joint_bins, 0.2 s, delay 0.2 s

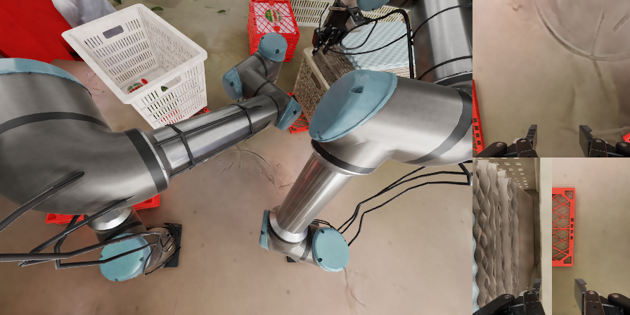R joints 71 -64 60 -93 -86 -30, 721 -381 336, 14 3 -99, -20 98 0, 42. L joints 39 -66 85 -115 -84 -59, 540 -128 186, 14 -2 -99, -14 99 -4, 53. Camera 64 -2 756, 40 -4 -91, -3 -100 3

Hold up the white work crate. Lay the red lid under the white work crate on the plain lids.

128 128 128 128 128 128 122 126 153 94 140 123 124 128
